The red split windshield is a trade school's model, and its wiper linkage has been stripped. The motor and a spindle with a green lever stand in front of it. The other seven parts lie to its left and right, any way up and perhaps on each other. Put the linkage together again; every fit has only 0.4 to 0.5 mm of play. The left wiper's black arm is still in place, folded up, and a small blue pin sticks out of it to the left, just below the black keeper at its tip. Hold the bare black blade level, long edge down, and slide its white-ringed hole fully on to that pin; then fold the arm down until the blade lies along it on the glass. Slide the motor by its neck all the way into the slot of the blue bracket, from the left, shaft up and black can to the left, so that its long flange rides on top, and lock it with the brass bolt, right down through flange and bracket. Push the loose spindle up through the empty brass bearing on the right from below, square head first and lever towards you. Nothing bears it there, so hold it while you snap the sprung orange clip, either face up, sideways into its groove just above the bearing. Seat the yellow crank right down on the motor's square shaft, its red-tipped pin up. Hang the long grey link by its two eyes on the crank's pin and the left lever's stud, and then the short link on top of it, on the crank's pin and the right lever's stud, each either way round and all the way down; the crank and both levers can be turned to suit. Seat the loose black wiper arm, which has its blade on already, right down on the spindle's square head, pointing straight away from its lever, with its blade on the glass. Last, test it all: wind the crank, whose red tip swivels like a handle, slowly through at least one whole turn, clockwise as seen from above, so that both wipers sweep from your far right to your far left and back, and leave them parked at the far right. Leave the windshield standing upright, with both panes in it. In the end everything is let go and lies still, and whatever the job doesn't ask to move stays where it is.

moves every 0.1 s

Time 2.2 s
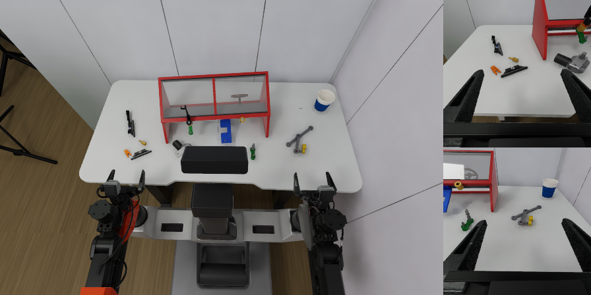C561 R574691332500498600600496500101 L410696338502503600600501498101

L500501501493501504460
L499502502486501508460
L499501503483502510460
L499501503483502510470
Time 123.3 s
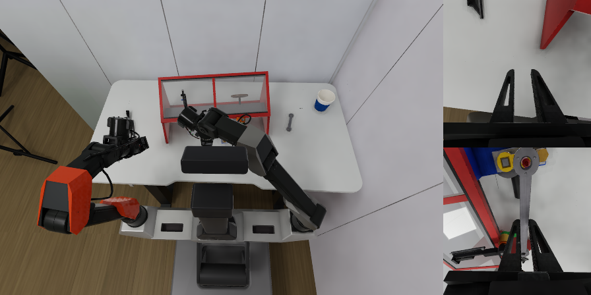C561 R481699378497587549492549413011 L418697366502579562597484518021

hold
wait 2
R500501500500500501490
R499502500
R500503500
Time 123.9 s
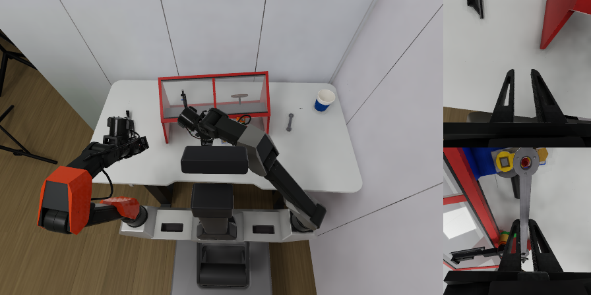C561 R481700378497587549491549413011 L418697366502579562597484518021

R499502501
R499503502
R499504502
R499506502500500501490
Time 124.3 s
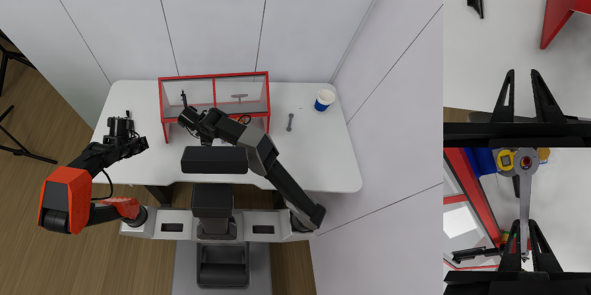C561 R480700379496587550491549414011 L418697366502579562597484518021

R499507503
R500508503
R500507503
R500508502
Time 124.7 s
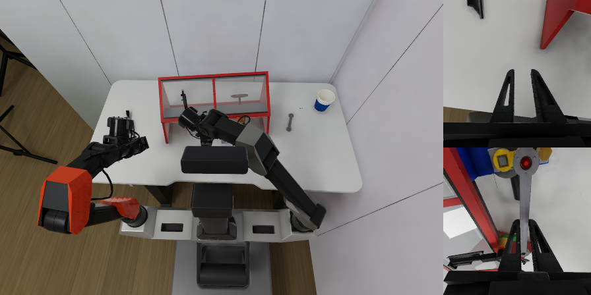C561 R480703380496587550491549413011 L418697366502579562597484518021

R502507503
R502505503
R502503502
hold
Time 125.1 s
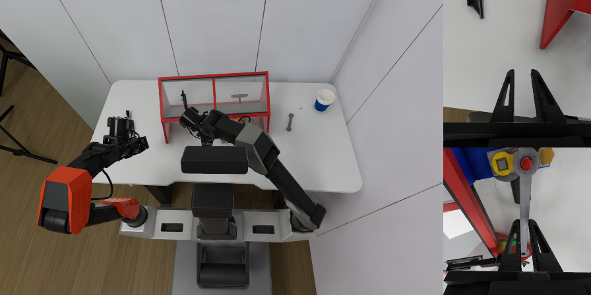C561 R481705381496587550491549413011 L418697366502579562597484518021

hold
hold
R501504501
R501507503
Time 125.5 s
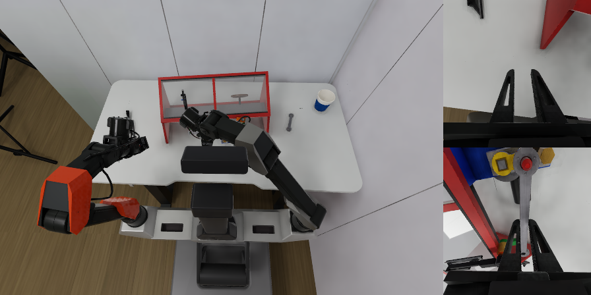C561 R481705382496587550491549413011 L418697366502579562597484518021

R501509504
R500508504
R500506502
R500506503
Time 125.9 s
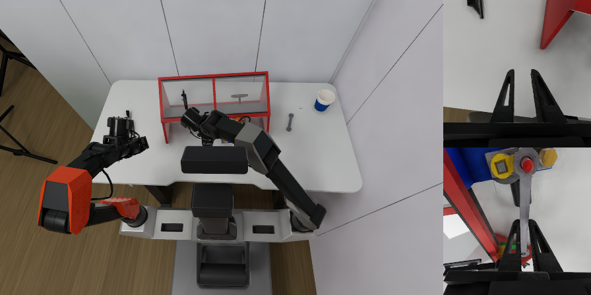C561 R481707383495587550491549413011 L418697366502579562597484518021

R500508504
R500508504
R500506503
R500503501
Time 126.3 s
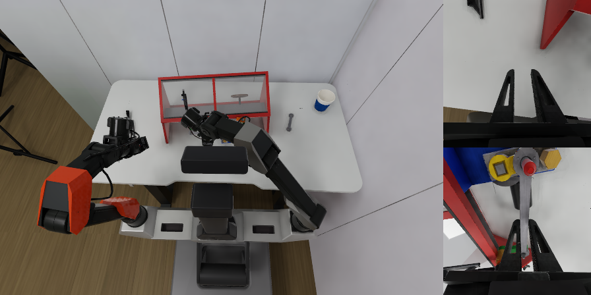C561 R481708384495587550491549413010 L418697366502579562597484518021

R500502501
R500502500
R500502501
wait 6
R500502500500500499514
R500501500500500499514
R500501500500500500511
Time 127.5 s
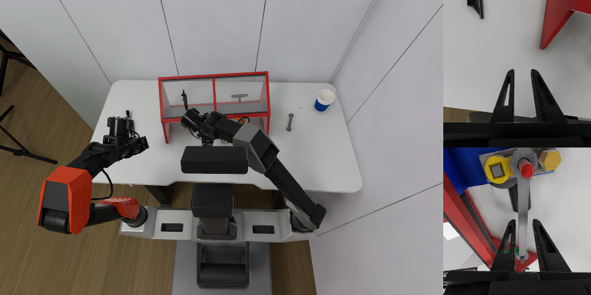C561 R481710384496587549491549413022 L418697366502579562597484518021

R499496499
R500494499
R499496499
hold
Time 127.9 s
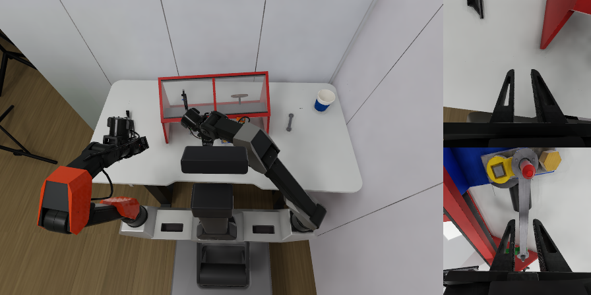C561 R481709384496587549491549413023 L418697366502579562597484518021

R501485491500498500500
R502471483
R512463477499491501500
R519465475499484501500
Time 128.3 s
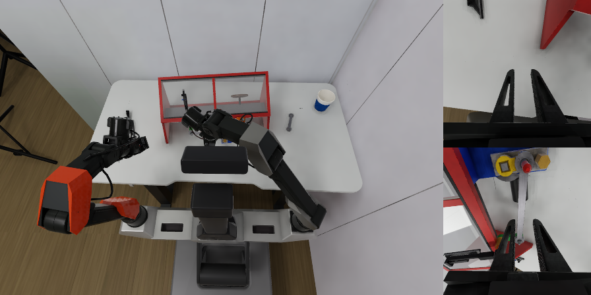C561 R483700377492587548500548412023 L418697366502579562597484518021

R528473475498484500500
R530480477499485499500
R523488482499489499500
R526492486499488498500
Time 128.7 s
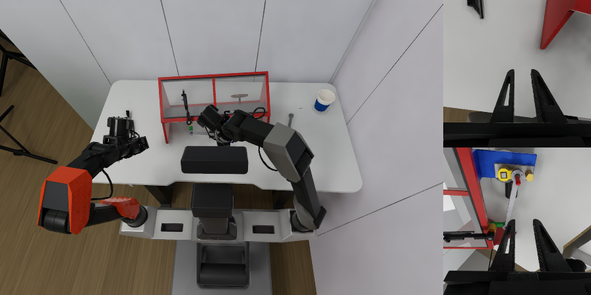C561 R493692369483588544519547413023 L418697366502579562597484518021

R531492488500485497500
R525494493501492498500
R523494504502492496500
R527498512503487492500
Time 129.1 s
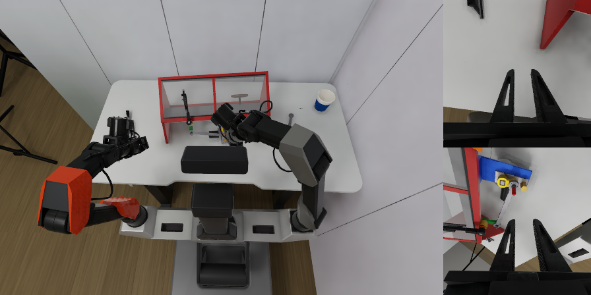C561 R502690368481589543537546420023 L418697366502579562597484518021

R532500523502490491500
R529499528502492492500
R523499528502494492500
R523501527501495491500
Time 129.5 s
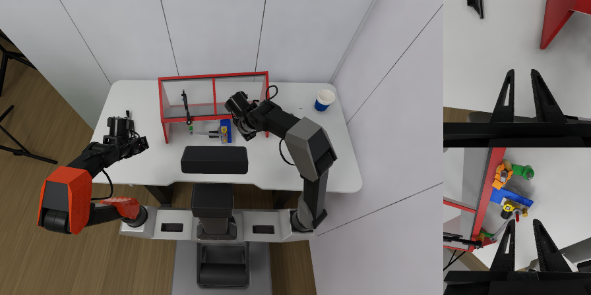C561 R513690377486589543553543427023 L418697366502579562597484518021

R524501527501494491500
R527500529501494491500
R529501528501494491500
R530501527501494491500
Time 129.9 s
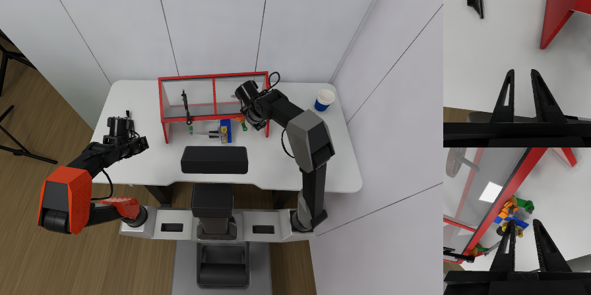C561 R523690387493590543566536434023 L418697366502579562597484518021

R530501525500495492500
R531501524499495492500
R532502523499494492500
R532502522499494492500
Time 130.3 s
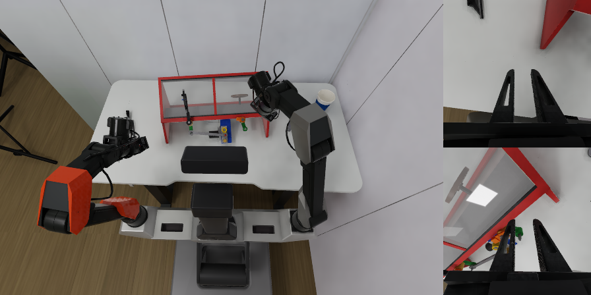C561 R535690396500591542576527441023 L418697366502579562597484518021

R534502519499494492500
R535502518498494492500
R535502517498495492500
R535503517498495493500
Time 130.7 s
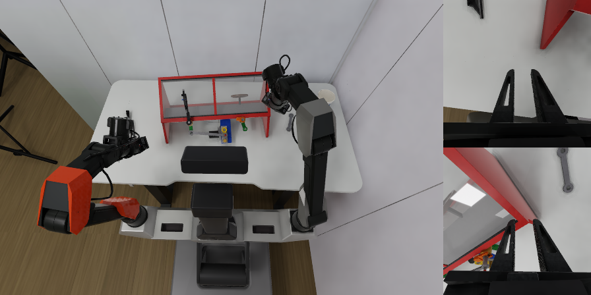C561 R547691401505591541584518448023 L418697366502579562597484518021

R536504515497494493500
R537504513497494493500
R534512512496494494500
R531519510495494495500
